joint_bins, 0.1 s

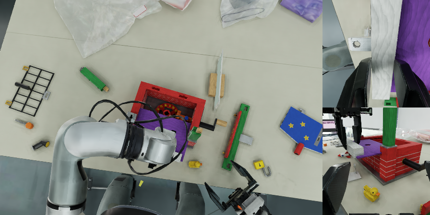R joints 23 -26 -13 -5 42 -26 71, 175 -164 97, 64 76 13, 76 -65 2, 82. L joints -121 26 -95 -9 95 -70 24, 206 -7 89, -1 -1 -100, 99 -13 -1, 22. Camera 141 -16 837, 24 4 -97, 17 -98 0

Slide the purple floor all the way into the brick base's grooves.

128 128 128 128 128 128 128 255 126 127 123 130 129 133 131 0
